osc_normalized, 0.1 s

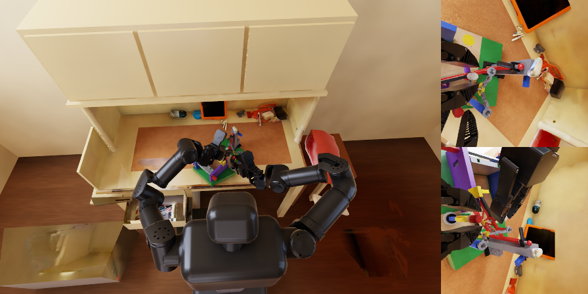R 488 -61 141, 77 42 -48, 48 -88 0, 25. L 547 -18 151, 56 -44 -70, -63 -78 -1, 28. Camera -165 36 1249, 55 -2 -83, -5 -100 -1

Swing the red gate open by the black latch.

[0.000, 0.000, 0.000, 0.000, 0.000, 0.000, 0.46, 0.001, -0.003, 0.000, 0.000, 0.000, 0.000, 0.49]
